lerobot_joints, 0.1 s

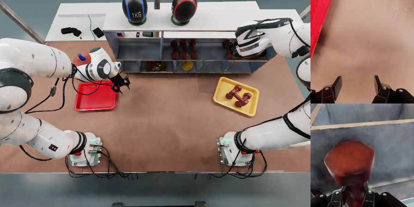R joints 2 14 0 -123 65 171 125, 683 -537 214, 58 18 -79, -2 98 21, 32. L joints -28 8 0 -140 -30 140 -36, 375 259 100, -21 -27 -94, 54 -83 12, 63. Camera -46 20 935, 35 1 -94, 0 -100 -1
{"right_j1.pos": 2.1, "right_j2.pos": 14.1, "right_j3.pos": -0.2, "right_j4.pos": -123.2, "right_j5.pos": 64.9, "right_j6.pos": 170.8, "right_j7.pos": 124.5, "right_grip.pos": 36, "left_j1.pos": -28.3, "left_j2.pos": 8.2, "left_j3.pos": -0.4, "left_j4.pos": -139.6, "left_j5.pos": -30.0, "left_j6.pos": 140.2, "left_j7.pos": -35.7, "left_grip.pos": 71}

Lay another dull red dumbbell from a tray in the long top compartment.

{"right_j1.pos": 2.2, "right_j2.pos": 14.2, "right_j3.pos": -0.3, "right_j4.pos": -123.1, "right_j5.pos": 65.6, "right_j6.pos": 173.2, "right_j7.pos": 125.1, "right_grip.pos": 45, "left_j1.pos": -28.3, "left_j2.pos": 8.2, "left_j3.pos": -0.4, "left_j4.pos": -139.6, "left_j5.pos": -30.0, "left_j6.pos": 140.2, "left_j7.pos": -35.7, "left_grip.pos": 71}
